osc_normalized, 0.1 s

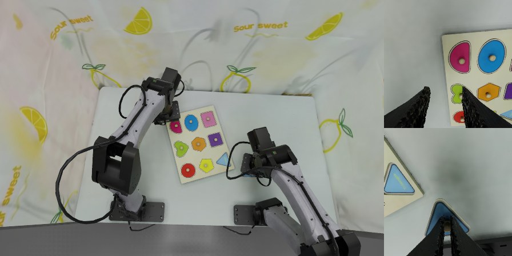R 159 -184 82, 6 1 -100, -22 -98 -2, 9. L 330 135 114, 6 0 -100, 21 -98 1, 42. Camera -5 42 910, 36 -1 -93, 3 -100 2

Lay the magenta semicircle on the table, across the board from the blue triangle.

[-0.027, -0.034, -0.010, 0.006, 0.003, -0.013, 1.00, 0.016, -0.018, -0.026, -0.001, 0.011, 0.012, 0.12]
